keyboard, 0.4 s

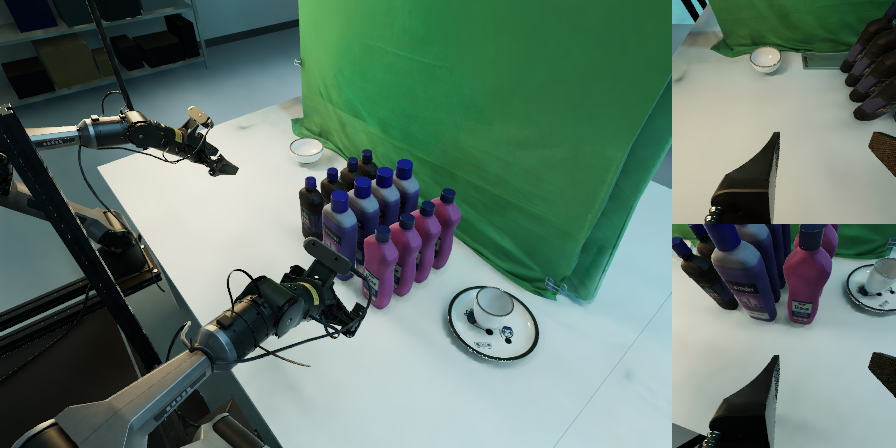R -3 584 433, 36 73 58, 80 7 -59, 99. L -286 573 850, 58 67 46, 62 0 -78, 99. Camera 771, 0 68 73, 100 0 0

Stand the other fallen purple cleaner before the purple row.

R> r1 w1
